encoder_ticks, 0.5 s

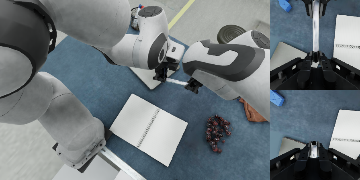R joints 28 -3 1 -148 29 147 39, 385 -6 158, -5 28 -96, -99 -17 0, 14. L joints -9 -10 -12 -161 -38 154 48, 365 101 138, 4 -27 -96, -98 -17 0, 15. Camera 0 -6 802, 34 24 -91, 57 -82 -1
2362,2016,2062,360,2380,3722,2497,14,1948,1935,1916,221,1617,3799,2598,15

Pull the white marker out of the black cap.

2341,1989,2038,346,2360,3701,2471,0,1972,1930,1981,182,1607,3806,2705,0
